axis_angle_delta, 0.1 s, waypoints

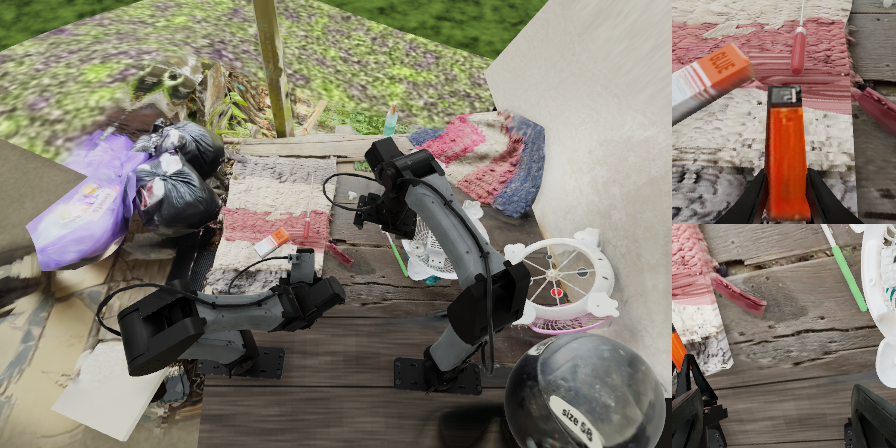R 269 -66 217, 8 13 -99, -14 -98 -14, 82. L 219 112 65, 80 13 -58, 13 -99 -4, 21. Camera -161 16 957, 51 2 -86, 7 -100 2

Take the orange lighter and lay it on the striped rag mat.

right position: -0.1 -3.3 1.2; rotation: -0.50 0.02 0.86 3.3; gripper: 9.8
left position: 0.4 1.4 -1.8; rotation: -0.18 -0.23 0.96 7.9; gripper: 1.6
